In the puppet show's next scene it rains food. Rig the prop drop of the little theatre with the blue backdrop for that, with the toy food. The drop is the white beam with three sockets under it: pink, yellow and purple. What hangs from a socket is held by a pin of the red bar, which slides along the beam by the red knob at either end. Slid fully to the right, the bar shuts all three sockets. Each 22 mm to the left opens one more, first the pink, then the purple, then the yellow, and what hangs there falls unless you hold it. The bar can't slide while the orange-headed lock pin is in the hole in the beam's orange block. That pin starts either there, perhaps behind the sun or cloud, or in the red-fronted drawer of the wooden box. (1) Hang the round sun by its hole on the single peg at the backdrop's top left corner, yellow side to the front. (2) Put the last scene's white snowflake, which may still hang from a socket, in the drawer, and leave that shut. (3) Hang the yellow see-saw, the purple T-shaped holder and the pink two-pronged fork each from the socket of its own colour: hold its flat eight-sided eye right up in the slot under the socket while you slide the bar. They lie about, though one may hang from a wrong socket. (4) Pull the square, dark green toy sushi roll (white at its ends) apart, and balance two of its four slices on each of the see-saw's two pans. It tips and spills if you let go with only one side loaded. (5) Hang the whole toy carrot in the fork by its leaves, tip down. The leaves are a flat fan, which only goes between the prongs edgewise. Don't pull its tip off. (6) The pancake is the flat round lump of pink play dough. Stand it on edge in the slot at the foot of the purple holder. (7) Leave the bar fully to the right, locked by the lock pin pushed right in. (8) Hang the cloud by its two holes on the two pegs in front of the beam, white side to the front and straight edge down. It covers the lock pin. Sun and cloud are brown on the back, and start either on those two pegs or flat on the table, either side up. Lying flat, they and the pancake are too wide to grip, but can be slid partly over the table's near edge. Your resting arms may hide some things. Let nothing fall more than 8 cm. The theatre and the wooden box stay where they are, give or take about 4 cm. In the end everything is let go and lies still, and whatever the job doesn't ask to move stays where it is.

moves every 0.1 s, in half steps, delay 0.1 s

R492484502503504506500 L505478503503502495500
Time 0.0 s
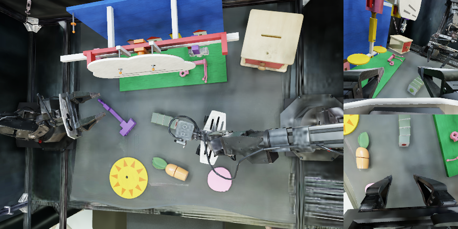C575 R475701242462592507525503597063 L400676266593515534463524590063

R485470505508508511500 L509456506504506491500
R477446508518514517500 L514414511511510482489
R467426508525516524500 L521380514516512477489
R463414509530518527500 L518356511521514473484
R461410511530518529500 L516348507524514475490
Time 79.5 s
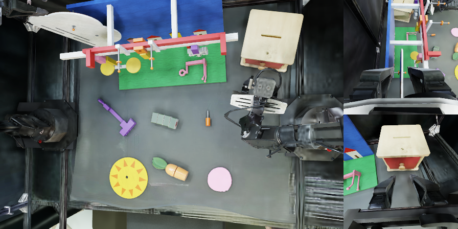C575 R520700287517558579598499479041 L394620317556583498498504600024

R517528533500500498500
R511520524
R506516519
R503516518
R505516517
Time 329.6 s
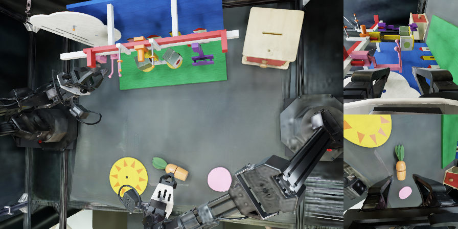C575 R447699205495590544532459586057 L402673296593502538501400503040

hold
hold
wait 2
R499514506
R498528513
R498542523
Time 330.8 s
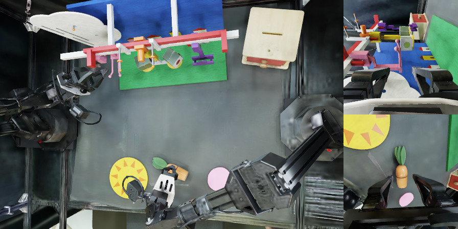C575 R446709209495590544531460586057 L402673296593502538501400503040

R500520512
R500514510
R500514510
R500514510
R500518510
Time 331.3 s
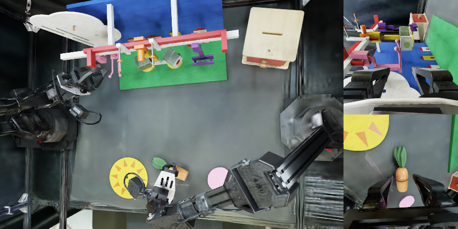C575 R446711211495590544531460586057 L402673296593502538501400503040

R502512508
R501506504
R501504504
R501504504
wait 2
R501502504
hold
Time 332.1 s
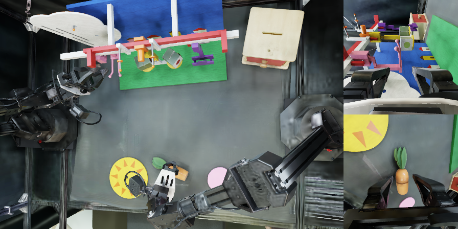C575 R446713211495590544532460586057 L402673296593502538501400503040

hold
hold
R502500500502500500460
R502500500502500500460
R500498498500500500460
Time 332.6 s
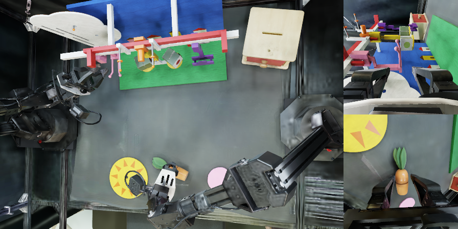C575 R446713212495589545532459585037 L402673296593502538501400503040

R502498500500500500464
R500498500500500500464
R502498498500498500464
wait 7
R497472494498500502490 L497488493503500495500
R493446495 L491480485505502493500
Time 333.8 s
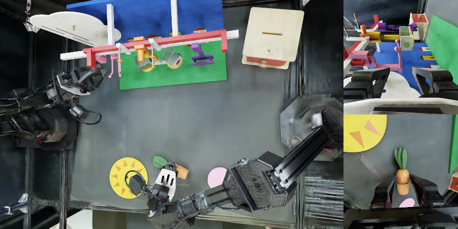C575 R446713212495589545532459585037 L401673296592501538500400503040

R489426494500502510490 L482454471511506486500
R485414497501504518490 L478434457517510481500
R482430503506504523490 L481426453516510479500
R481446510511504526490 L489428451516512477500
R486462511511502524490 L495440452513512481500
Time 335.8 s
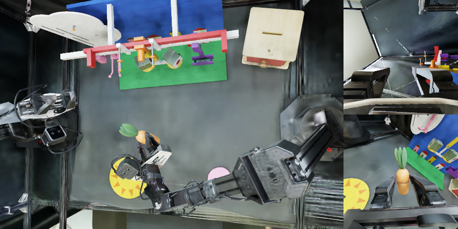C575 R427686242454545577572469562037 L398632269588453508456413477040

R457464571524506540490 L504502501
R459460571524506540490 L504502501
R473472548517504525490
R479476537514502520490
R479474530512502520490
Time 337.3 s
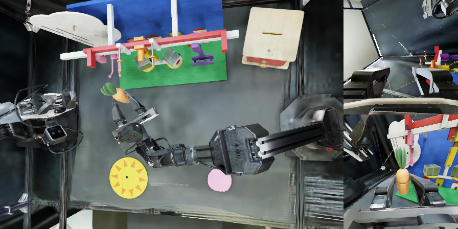C575 R413674274452488587587502549037 L398632270588453508456413477040

R493494528504502511490
R494494523503502507490
R496496519503500506490
R495496515
R497500515
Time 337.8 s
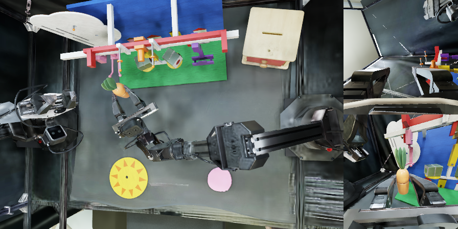C575 R412675278452484586587504549037 L398632269588453508456413477040

R498500513
R500500508
R501496506
R501496504
R501496504
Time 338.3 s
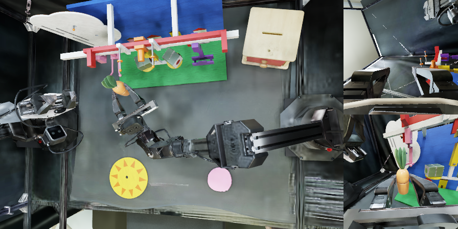C575 R412676279452484586587504549037 L398632269588453508456413477040

R499494504
R499494504
R499494504
R499494504
R499494504
R501494504
R500496502
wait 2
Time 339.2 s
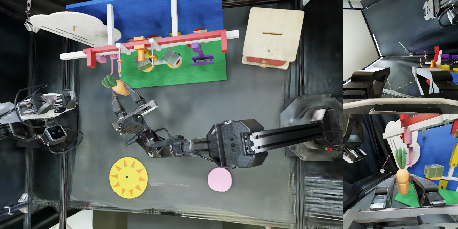C575 R412675280452483586587504549037 L398632269588453508456413477040

hold
R498496502498508500490
R496492503494516501490
R497494507492524500490
R498498509491528498490
R497502515493520497490
R496504523494512499490
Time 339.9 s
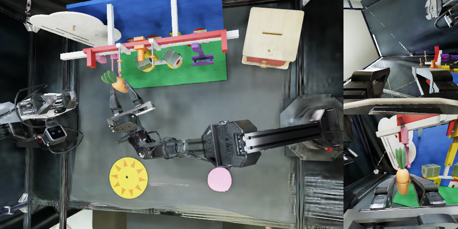C575 R412675283466488593594505534037 L398632269588453508456413477040

R497504535
R496504544500502500490
R496506544
R497504535
R497504525
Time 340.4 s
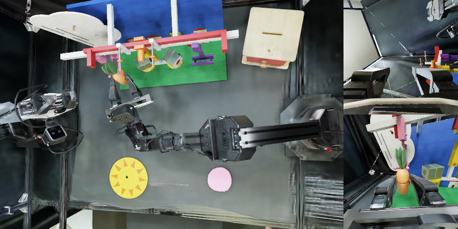C575 R412677290469489594595505532037 L398632269588453508456413477040

R497506517
R499506515
R499508515
R500512510
R499516506
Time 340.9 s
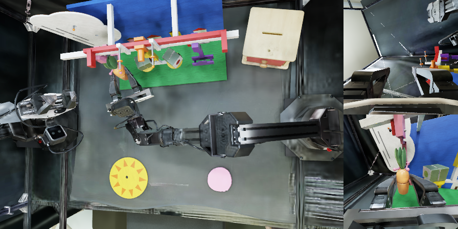C575 R411678294468488594594505532037 L398632269588453508456413477040

R502514502
R502510500499500496490
R502506500
R502504500
R502506500
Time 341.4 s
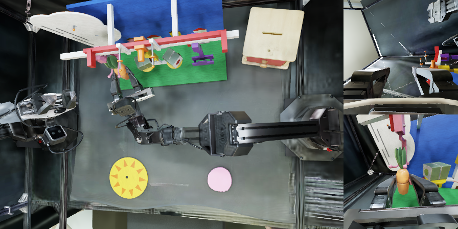C575 R411679294468488594594505532037 L398632269588453508456413477040

R502506500
R502506500
R502506500
R502506500
R502504498
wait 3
R502502500500500500517
R500502500500500500517
R500502500500498500515
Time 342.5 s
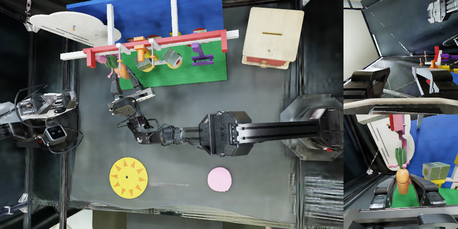C575 R412680295469489594595504532051 L398632269588453508456413477040

hold
R498494498
R498488498
R498488498
R504486479
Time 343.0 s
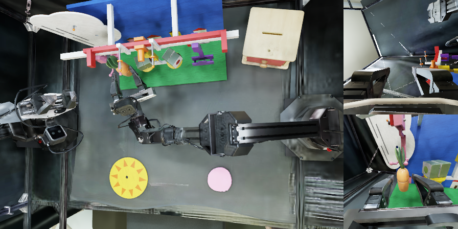C575 R412682294468490594595503533053 L398632269588453508456413477040

R512486459
R520488433499500504500
R522488414497498505500
R530492411487500505500
R535498416478502502500
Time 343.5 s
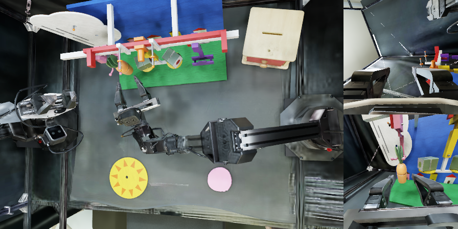C575 R416683285469492595595502532053 L398632269588453508456413477040

R545502426467504500500
R550506429461504497500
R537502450471504499500
R540506454471504499500
R550512454467504496500
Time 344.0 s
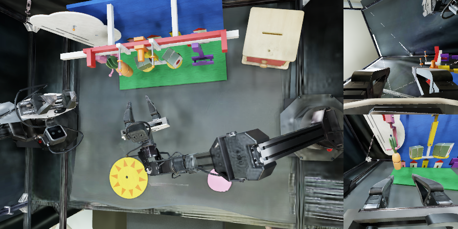C575 R426686270472516595596507527053 L398632269588453508456413477040

R543506457471504497500
R548508452471504497495
R556514451467506498495
R549512456471504497500
R550512454469504498500
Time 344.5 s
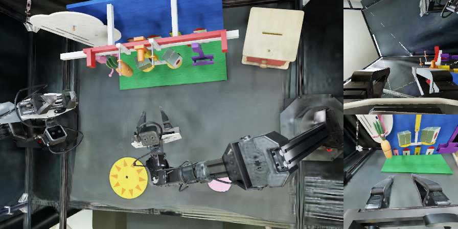C575 R438690262478539589597509520048 L398632269588453508456413477040

R558516452467506496500
R551514458471506497500
R552514453471504497500
R558520450469504498500
R552518453471504497500
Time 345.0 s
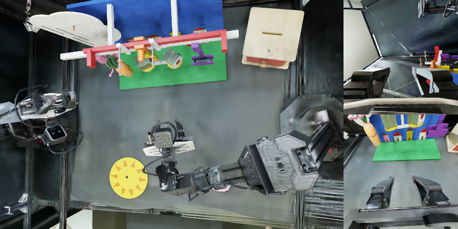C575 R450694253483559579599510513048 L398632269588453508456413477040

R554518451471504497500
R558520450467506496500
R552520453471504497500
R554520451471504495495
R559520446469506496495
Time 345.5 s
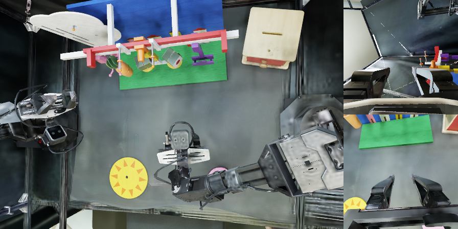C575 R462698244488576564599510507047 L398632269588453508456413477040

R554520451471506495500
R555520449471504495500
R559522446468504494500
R556522451471506495500
R556524451470506494500
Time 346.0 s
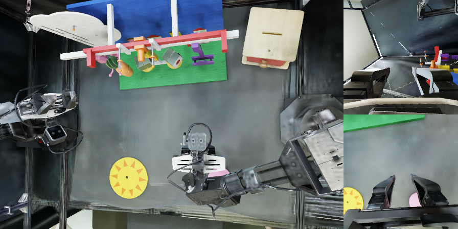C575 R474702233493590544600508500044 L398632269588453508456413477040

R561526448466506492500
R551522456472504493500
R549526458468506494500
R552530455464506493500
R545536461462508493500
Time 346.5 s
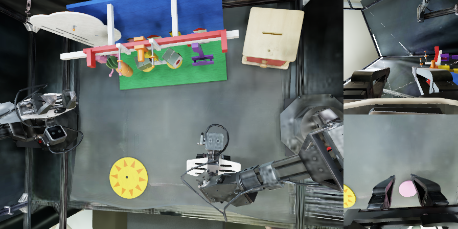C575 R484705225498597524600504494044 L398632269588453508456413477040

R537540469466508492500
R523548481478508494500
R514550489489504494500
R507540495497502494500
R506536499
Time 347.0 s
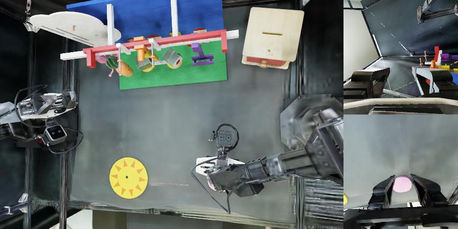C575 R490713219501600504599500489044 L398632269588453508456413477040

R504532501
R504532501
R504532501
R505530503
R505528503
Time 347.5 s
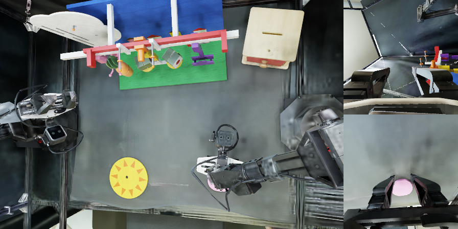C575 R490717219501600504599499490044 L398632269588453508456413477040

R500516500500500498500
R493504497500500500500
R494504499
R494504499
R495504497
R494504499
R494504499
R494504499
R495504497
R495504497
R494504499
R494504499
R494504499
R494504499
R493504497
R498506498
R498504498
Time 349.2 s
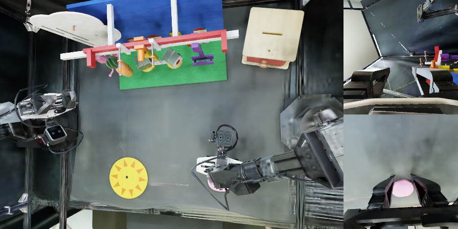C575 R489718219501600504599500489044 L398632269588453508456413477040

R500504500
R498504500
R500504500
R500504500
R500504500
R500504500
R500504500
R500504500
R500504500
R499498494
R496492491
R497494484
R498496478
R500500469
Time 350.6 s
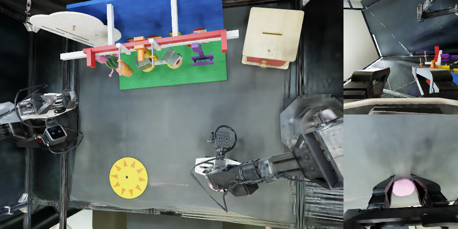C575 R489717218501600504599499489044 L398632269588453508456413477040

R500502467
R499500465
R497500464
R498500460
R500500455
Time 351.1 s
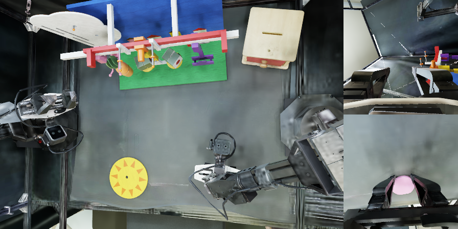C575 R488718212501600505599499489044 L398632269588453508456413477040

R501500453
R501500453
R502500455
R503500455
R503500453
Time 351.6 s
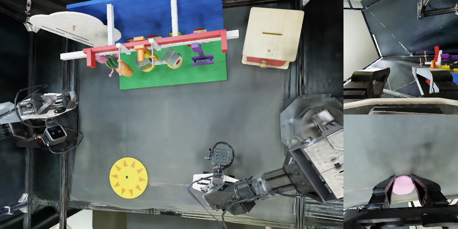C575 R487718205501600505599499489044 L398632269588453508456413477040

R503498455
R503500455
R503500455
R503500455
R503500455
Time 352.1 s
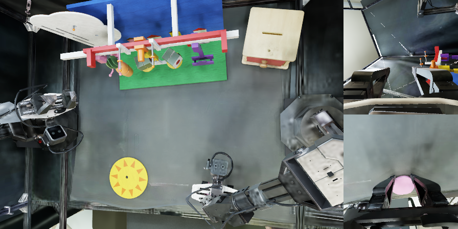C575 R486718198501600505599499489044 L398632269588453508456413477040

R505500454
R503500453
R503500455
R506500456
R508498466
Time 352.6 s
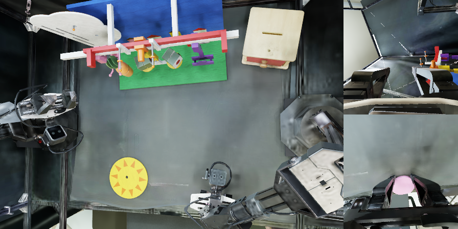C575 R485718190501600505599499489044 L398632269588453508456413477040

R508500470
R507500472
R506498466498498502500
R509498474
R510500476
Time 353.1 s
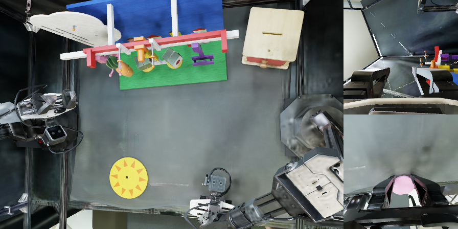C575 R484718186501600505599500489044 L398632269588453508456413477040

R507498474
R506498470
R508498476
R509500484
R508498486
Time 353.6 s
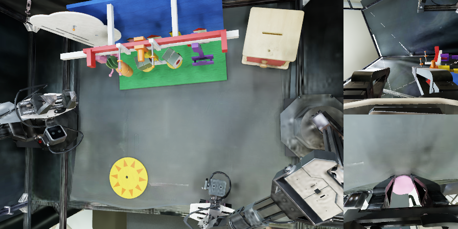C575 R484718184501600505599500489044 L398632269588453508456413477040

R508498486
R510500488
R508498486
R508498486
R510498488
R510498488
R510498488
R510498488
R510498488
R508498488
R505498495
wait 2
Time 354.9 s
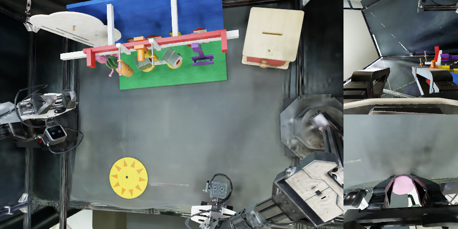C575 R485718182501600504599500489044 L398632269588453508456413477040

hold
R502482510
R504466520
R497446517500498502500
R492436512502496502500
R490452512512486498500
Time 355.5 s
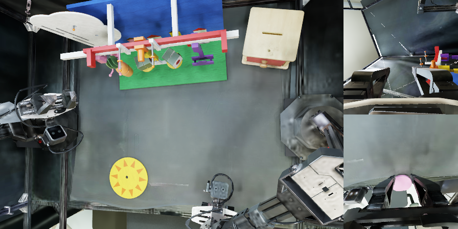C575 R486712183501600505600499491044 L398632269588453508456413477040

R490470510519478494500
R494484509525472491492
R496492509529468490492
R494494511531466490491
R492494514531466492495
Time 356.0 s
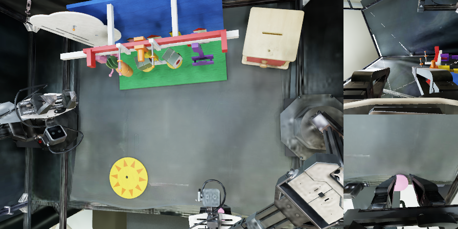C575 R486709185505598521599493509036 L398632269588453508456413477040

R493494516531468492494
R493494516531468492500
R493494516531466490493
R493492516531466490495
R491492516533468492493
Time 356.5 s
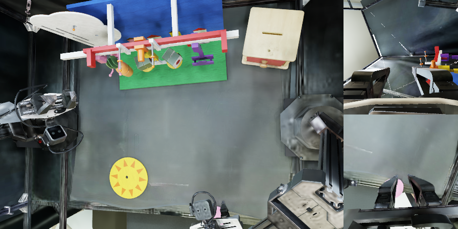C575 R487709187504589546591478534025 L398632269588453508456413477040

R491492516533468492500
R490490514531468492494
R491488516531468492500
R490484514531468492493
R490484512533468492495
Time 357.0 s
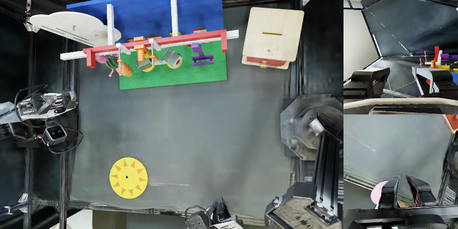C575 R487709189497577564579463548017 L398632269588453508456413477040

R490482510533468492494
R490480512533468492500
R490478510531468492500
R490476510531468492500
R492480510527474493500
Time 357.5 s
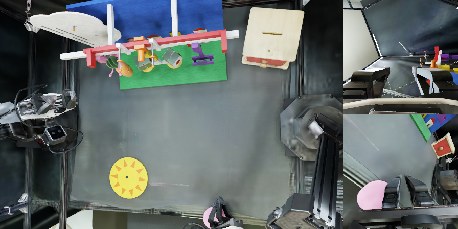C575 R486707191485561578561443556009 L398632269588453508456413477040

R494482511524480495500
R494484513522484496500
R494484513522486496500
R494478511527480493492
R491472508531474492492
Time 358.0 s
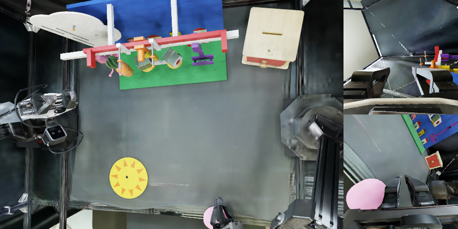C575 R486704191474547584546430554002 L398632269588453508456413477040

R493466503533470492500
R492464502535470491500
R490462500535470491500
R489458498535470491500
R489454496535470493500
